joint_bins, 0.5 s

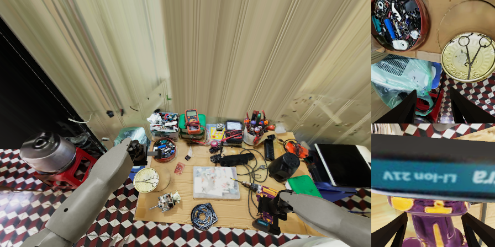R joints -11 -58 62 96 64 21 49, 322 -316 35, 0 1 -100, 34 94 1, 71. L joints 9 37 -27 -92 -50 24 68, 541 291 160, 25 0 -97, -97 -2 -25, 43. Torso joints -275. Base. Camera 159 63 936, 62 1 -79, 0 -100 -2

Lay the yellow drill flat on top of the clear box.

132 120 129 143 116 128 141 85 128 128 128 128 128 128 128 126 128 128 128 128
